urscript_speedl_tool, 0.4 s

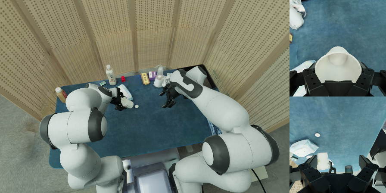R 103 916 531, -58 81 -8, 13 -1 -99, 85. L -155 1032 580, 61 78 14, 8 12 -99, 68. Camera 1185, -1 85 52, 100 1 0

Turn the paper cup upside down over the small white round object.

speedl(in_tool([-0.055, -0.057, 0.087, -0.05, -0.47, -0.03]), a=5) # right
rq_move(0) # right
speedl(in_tool([0.013, 0.001, -0.028, 0.10, 0.51, 0.00]), a=5) # left
rq_move(51) # left
